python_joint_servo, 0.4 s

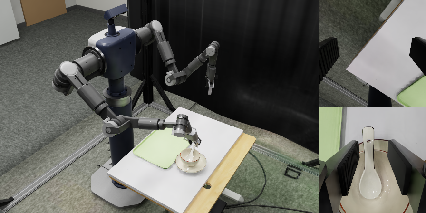R joints -36 89 68 -49 48 91 -74, 606 -53 123, -2 50 -87, 100 4 0, 33. L joints -129 -106 90 -103 22 144 -32, 458 407 198, -5 1 -100, 63 -78 -4, 75. Camera 1206 -1305 1325, -46 69 -56, 83 56 0
right.servo_j([-0.633, 1.551, 1.179, -0.850, 0.833, 1.596, -1.287])
right.gripper.move(0.033)
left.servo_j([-2.259, -1.843, 1.562, -1.796, 0.378, 2.521, -0.550])
left.gripper.move(0.075)

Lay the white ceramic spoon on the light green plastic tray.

right.servo_j([-0.649, 1.601, 1.169, -0.770, 0.807, 1.523, -1.323])
right.gripper.move(0.031)
